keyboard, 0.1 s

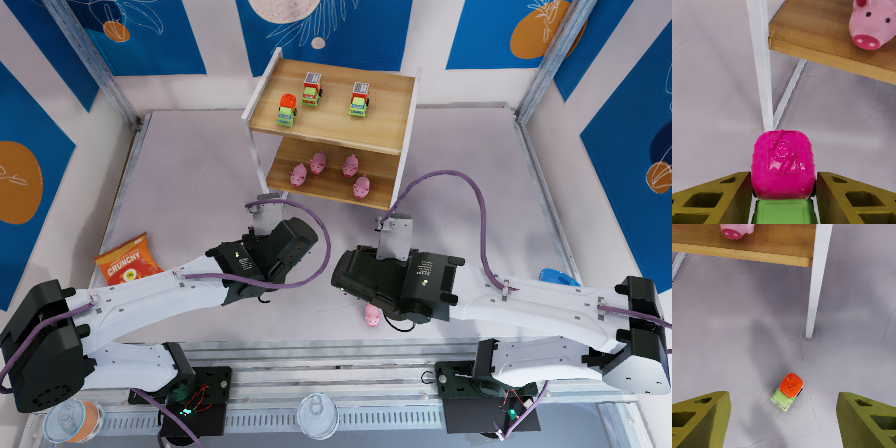R 82 654 315, -3 66 75, 100 8 -3, 52. L -135 685 390, -10 55 83, 99 -3 13, 30. Camera 850, -1 87 50, 100 1 0

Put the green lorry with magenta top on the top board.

R> a1 f6 s5 x1 L> d8 r12 w2 e1 x5
